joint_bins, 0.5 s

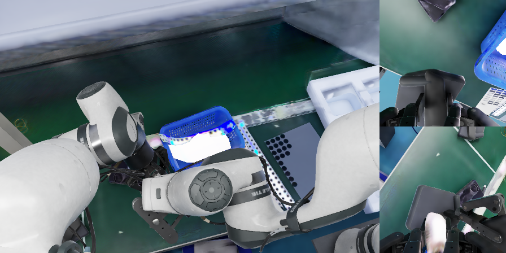R joints 1 5 61 -137 -37 156 -31, 282 135 206, 31 21 -93, 78 50 37, 29. L joints -57 0 35 -142 -26 122 -36, 330 141 160, -39 -25 -89, 54 -84 0, 37. Camera 37 141 1045, 44 -13 -89, -29 -96 0

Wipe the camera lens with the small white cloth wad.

122 98 136 115 175 138 91 0 128 128 128 128 128 128 128 0
